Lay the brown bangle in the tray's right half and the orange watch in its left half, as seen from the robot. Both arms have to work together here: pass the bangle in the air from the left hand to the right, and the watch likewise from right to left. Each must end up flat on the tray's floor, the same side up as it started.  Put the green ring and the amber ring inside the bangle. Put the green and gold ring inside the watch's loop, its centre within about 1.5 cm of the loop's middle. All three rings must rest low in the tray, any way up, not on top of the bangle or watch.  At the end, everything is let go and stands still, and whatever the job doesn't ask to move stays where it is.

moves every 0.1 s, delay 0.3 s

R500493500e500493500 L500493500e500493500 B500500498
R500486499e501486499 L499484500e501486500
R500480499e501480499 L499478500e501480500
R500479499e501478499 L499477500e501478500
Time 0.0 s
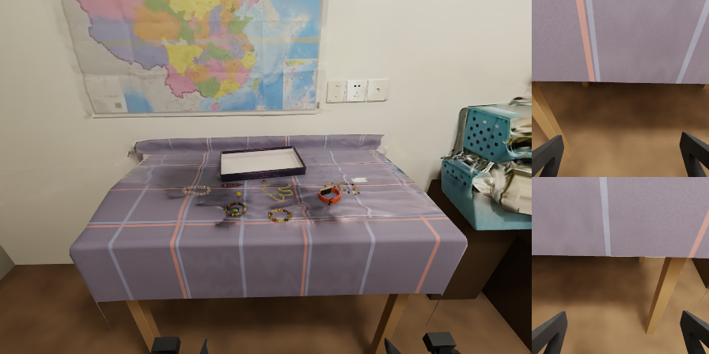C531 R576653329497533594600500503089e572645169 L453652328498532595600499502089e461645169 E500531

R500478499e501477499 L500477500e500478500
R501478499e501477499 L500477500e500477500
R501478499e500477499 L500476500e500477500
R500477499e500477500 L500476500e500477500
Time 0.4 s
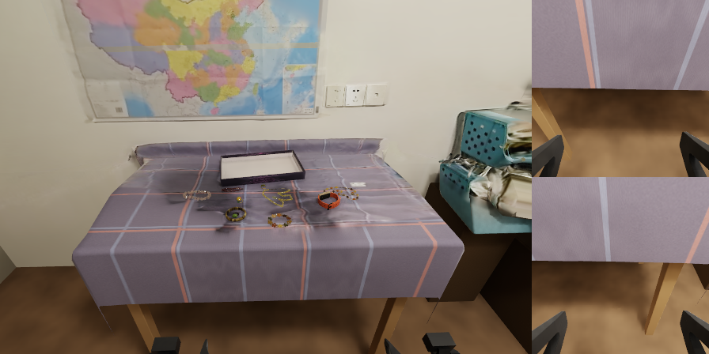C531 R575655330496534594600500504089e573648170 L452654329498532595600499503089e462648169 E500531

R501477499e500477500 L500477500e500478500
R501477500e500477500 L499477500e500477500
R501478500e500477500 L499477500e500477500
R501478500e500477500 L500477500e500477500
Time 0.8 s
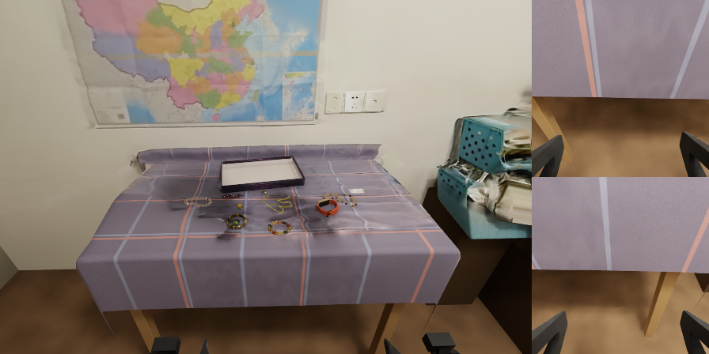C531 R576652329496533594600500504089e574645170 L453651328498532595600499503089e463645168 E500531

R501478499e500477500 L500477500e500478500
R501478499e500477500 L500477500e500478500
R501478500e501477500 L500477500e500478500
R501478500e501477500 L500477500e500477500
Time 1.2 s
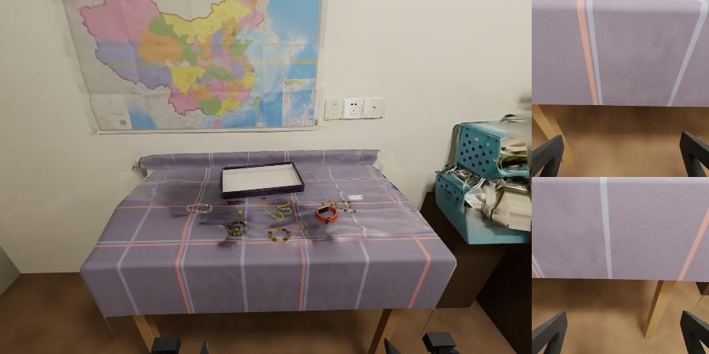C531 R575658327496533594600500504089e573650168 L452657326498532595600499503089e462651166 E500531

R501478500e500477500 L500477500e500477500
R501478499e500477499 L500477500e500477500
R501478499e500477499 L500477500e500478500
R501478499e500477499 L500477500e500478500
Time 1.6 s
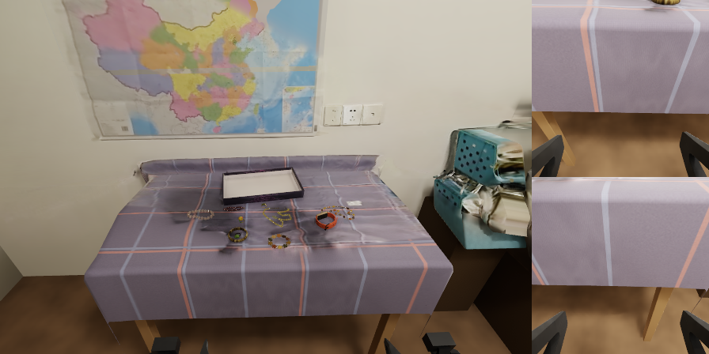C531 R573653330497533594600500503089e570645170 L450651329499532595600499502089e459645170 E500531

R500478500e500477500 L500477500e500478500
R501478500e500477500 L500477500e500477500
R501478500e500477500 L500477500e500477500
R501478499e500477499 L500477500e500478500
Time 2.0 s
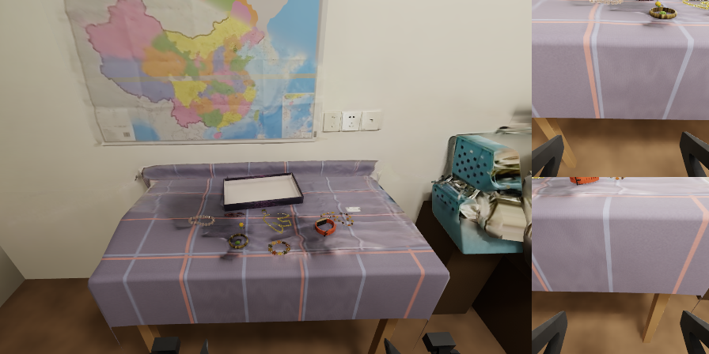C531 R575655328497533594600500503089e572647168 L452653327498532595600499502089e462648167 E500531

R501477499e501477499 L500477500e500478500
R501478500e501477500 L500477500e500478500
R500478500e500477500 L500477500e500477500
R500478500e500477500 L500477500e500477500
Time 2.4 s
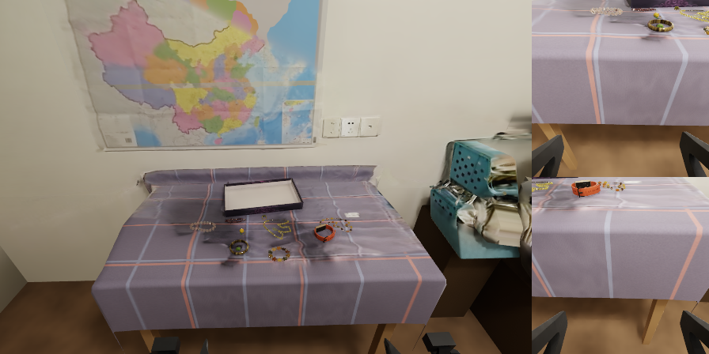C531 R574649328497533594600500503089e571642168 L452648327499532595600499502089e460642168 E500531

R501478500e500477500 L500477500e500478500
R501477500e500477500 L500477500e500478500
R501477499e500477499 L500477500e500478500
R500478499e500477499 L500477500e500477500
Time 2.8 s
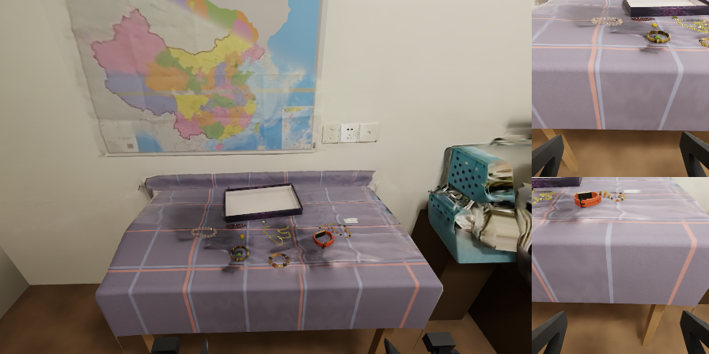C531 R574655330497533594600500503089e570648170 L451654329498532595600499502089e460648170 E500531

R500478500e501477500 L500477500e501477500
R501478500e501477500 L500478500e500477500
R501477500e500477500 L500478500e500478500
R501478499e500477500 L500477500e500478500
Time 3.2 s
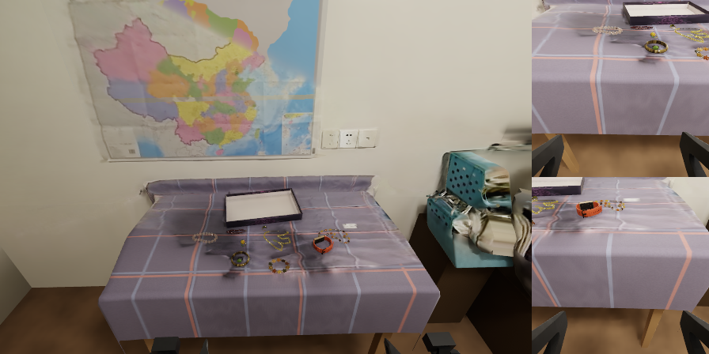C531 R575656331496533594600500504089e574648171 L453654329497532595600499503089e464649169 E500531

R501478500e500477500 L499478500e500478500
R500478500e500477500 L499477500e500478500
R500477500e500477500 L500477500e500477500
R501478499e500477500 L501478500e500477500
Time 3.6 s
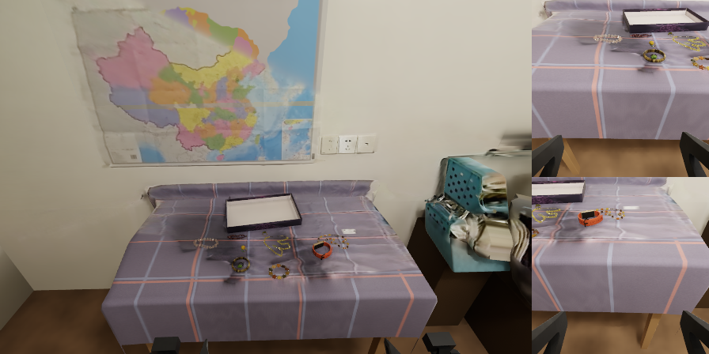C531 R577655328497533594600500503089e574648169 L454654327498532595600499502089e463648168 E500531

R501478499e500477500 L500477500e500478500
R501478500e501478500 L500478500e500478500
R500478500e501478500 L500478500e500478500
R500478500e500477500 L500478500e500477500
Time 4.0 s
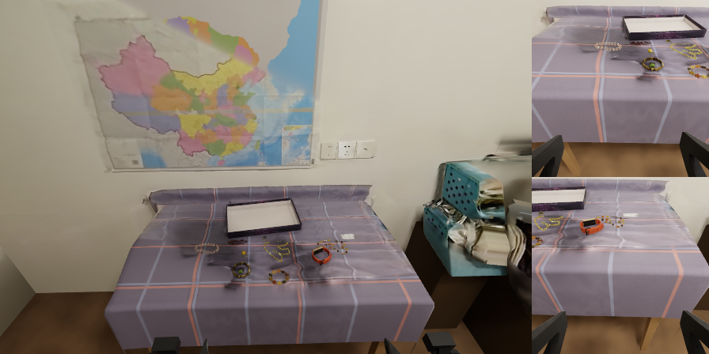C531 R576654327497533594600500504089e574647167 L453653326498532595600499503089e463647166 E500531

R501478500e500477500 L500478500e500477500
R501477500e500477500 L500477500e500477500
R501477499e500477500 L499478500e500477500
R500478499e500477499 L500478500e500477500
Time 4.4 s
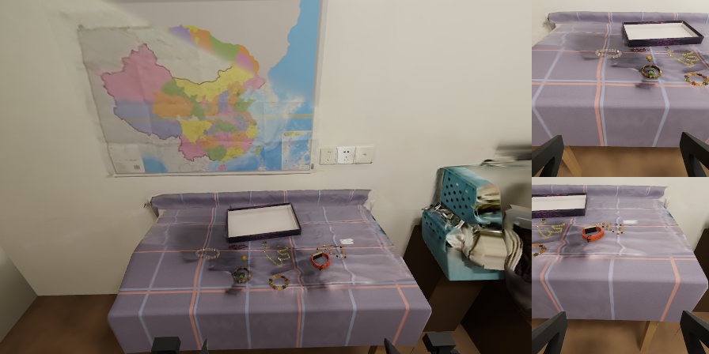C531 R571653329497533594600500504089e569645169 L449652328498532595600499503089e458646168 E500531

R501478500e500477500 L500478500e500477500
R501478500e501477500 L500478500e500477500
R501477500e501477500 L500478500e500478500
R501478500e500477500 L500478500e500478500
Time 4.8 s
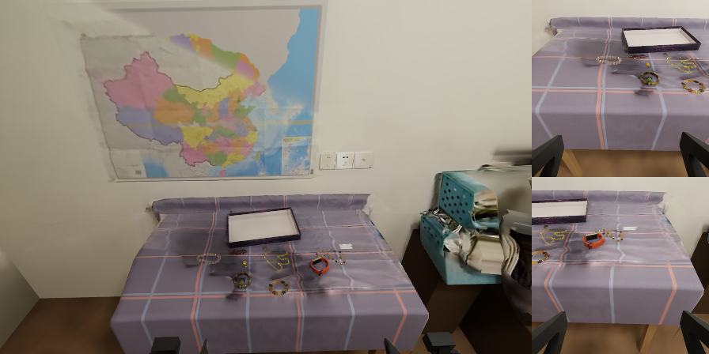C531 R577652330497533594600500503089e573645170 L454651329499532595600499502089e462645170 E500531

R500478500e500478500 L500478500e500478500
R500478499e500477500 L500478500e500478500
R501478499e500477499 L500478500e500477500
R501478500e500477500 L500478500e500477500
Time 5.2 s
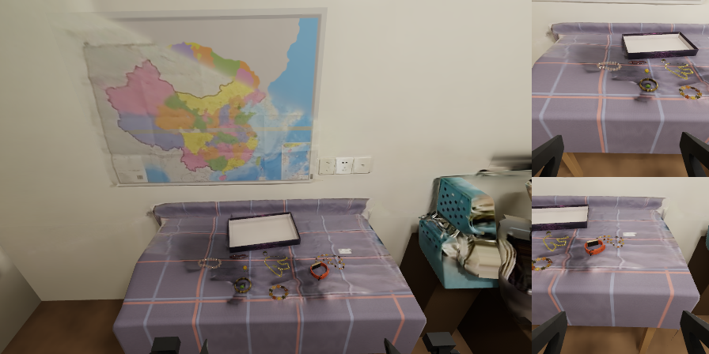C531 R575654330497533594600500503089e572647170 L452653329498532595600499502089e462647169 E500531

R501477500e500477500 L500477500e500477500
R501483500e501483500 L500483500e500484500
R500491500e501490500 L500491500e500491500
R500497500e500496500 L500497500e500496500
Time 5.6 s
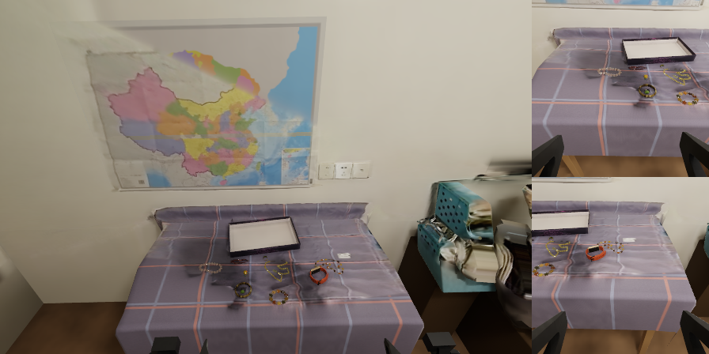C531 R576654330497533594600500503089e574647171 L454652329498532595600499502089e463648170 E500531

Re500497499 Le500498500
Re500498499 Le500498500
Re500498499 Le500498500
hold
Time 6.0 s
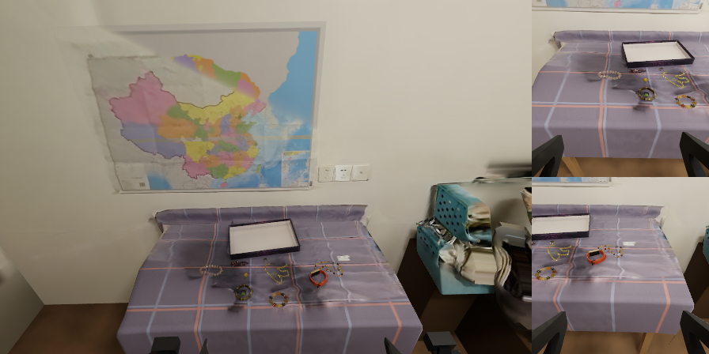C531 R573650324498533594600500502089e568643166 L450649325500532595600499501089e457644166 E500531

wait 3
B505500500
B510501500
B515502500
B518502500
B520503500
B520504500
B520504500
B520504500
